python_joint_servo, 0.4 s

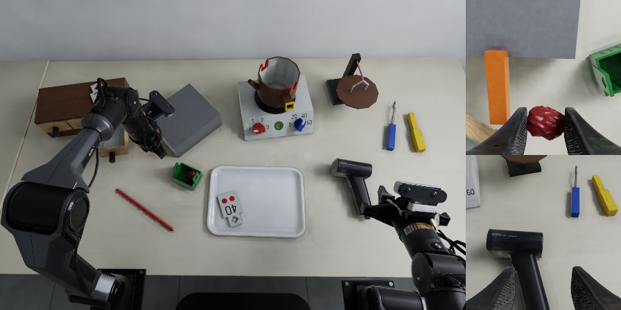R joints 3 39 -18 -1 23 2, 225 -325 177, 78 -7 -62, -10 -100 0, 45. L joints -10 105 -76 -2 62 39, 360 252 121, 8 -2 -100, -71 -70 -5, 31. Camera 0 -1 855, 41 5 -91, 5 -100 -3
right.servo_j([0.057, 0.685, -0.316, -0.023, 0.393, 0.034])
right.gripper.move(0.045)
left.servo_j([-0.178, 1.825, -1.325, -0.029, 1.087, 0.686])
left.gripper.move(0.031)

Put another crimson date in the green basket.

right.gripper.move(0.046)
left.servo_j([-0.336, 1.817, -1.253, -0.019, 1.068, 1.197])
left.gripper.move(0.027)
